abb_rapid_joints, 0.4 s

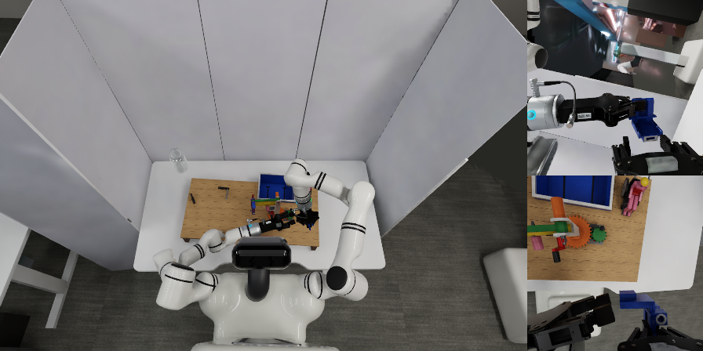R joints 82 73 -137 -78 -78 -108 241, 271 -195 324, -23 -24 -94, 7 -97 23, 7. L joints -23 -110 139 71 10 37 39, 301 -127 309, 28 -96 6, -24 -13 -96, 51. Camera -162 13 1510, 48 -2 -87, -1 -100 2
T_ROB_R: MoveAbsJ [81.9,73.2,-137.2,-78.5,-78.4,-107.9,240.8], vmax, fine, tool0;
T_ROB_R: g_MoveTo 6.5;
T_ROB_L: MoveAbsJ [-22.7,-110.4,139.3,71.0,10.2,37.0,39.4], vmax, fine, tool0;
T_ROB_L: g_MoveTo 51.0;

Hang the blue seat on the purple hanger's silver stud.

T_ROB_R: MoveAbsJ [81.2,71.7,-135.9,-77.4,-76.3,-106.9,247.8], vmax, fine, tool0;
T_ROB_R: g_MoveTo 0.0;
T_ROB_L: g_MoveTo 51.9;
